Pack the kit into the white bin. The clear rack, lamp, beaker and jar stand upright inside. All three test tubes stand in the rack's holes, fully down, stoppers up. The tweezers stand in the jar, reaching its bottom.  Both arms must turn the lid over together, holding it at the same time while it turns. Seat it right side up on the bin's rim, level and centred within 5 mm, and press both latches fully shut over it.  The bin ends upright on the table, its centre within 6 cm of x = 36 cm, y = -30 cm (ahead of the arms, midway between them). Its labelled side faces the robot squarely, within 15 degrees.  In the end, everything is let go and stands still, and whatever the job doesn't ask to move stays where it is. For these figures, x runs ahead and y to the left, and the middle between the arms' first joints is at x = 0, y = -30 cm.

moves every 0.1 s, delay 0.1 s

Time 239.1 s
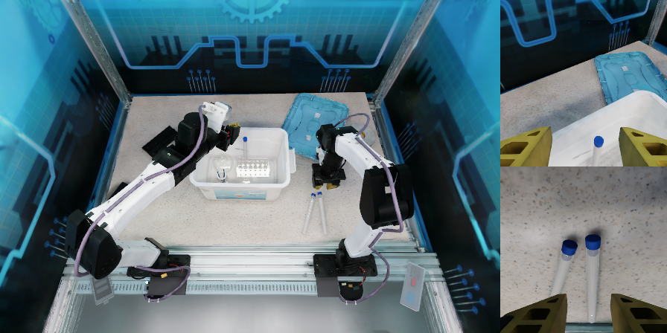C560 R564719354499599485600502506027 L483658381545534583588497453043

R502512487492500499500 L467498493504506500500
R502512487492500499500 L465508496503504500500
R502512487492500499500 L465509499503502500500
R502510489493500499500 L466505498503500500500
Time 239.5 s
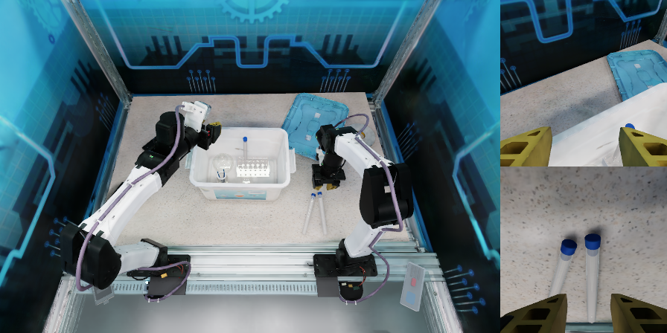C560 R565720353500599483600502506027 L469662383543534583589497455043

R501506492496500499500 L472500497503500500500
R501502496 L477496496503500500500
R501500497 L481496496503500500500
L484496495504501500500
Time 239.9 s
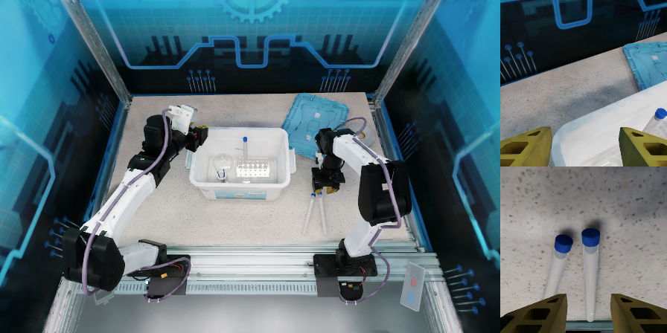C560 R565722351500598479600501506027 L459667385539537584591497460043

L486496495504502501500
L488494495504503501500
L489493495505503500500
L489494495505504500500
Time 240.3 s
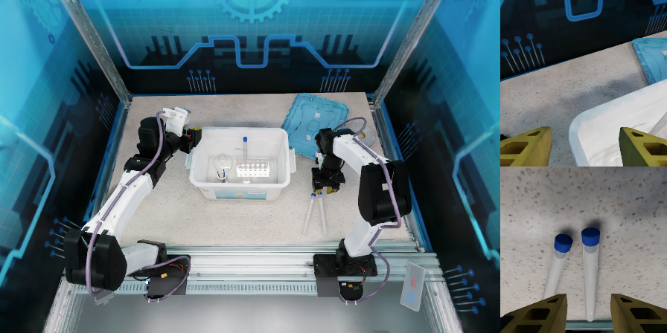C560 R565722351500598478600501506027 L454671386536538585592497462043

L489495494504504500500
L494491494504504500500
L496490495504503500500
L497491494504503500500
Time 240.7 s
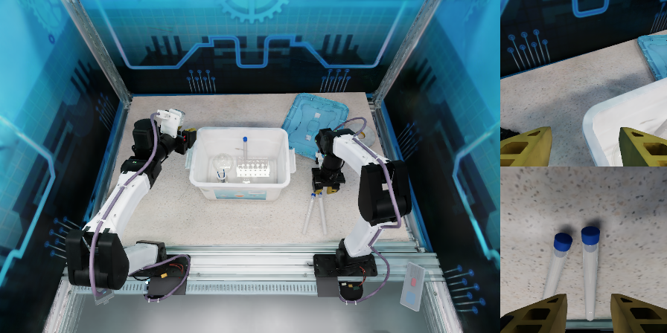C560 R565722351500598478600501506027 L449673386536538585593497462043

L494493495503502500500
L494494495502501500500
L494493495
L495494495502501500500
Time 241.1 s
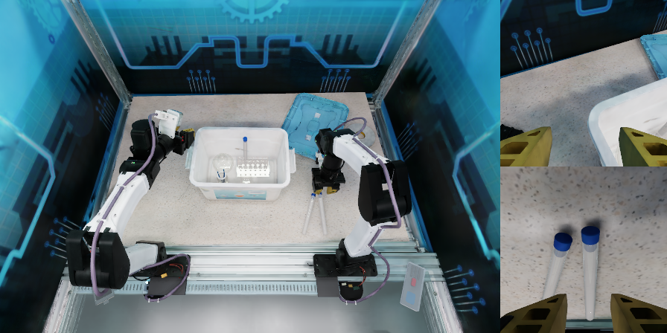C560 R565722351500598478600501506027 L447674386535539585593497463043

L497494495
L499493495
L500492495503502500500
L500491495503502500500
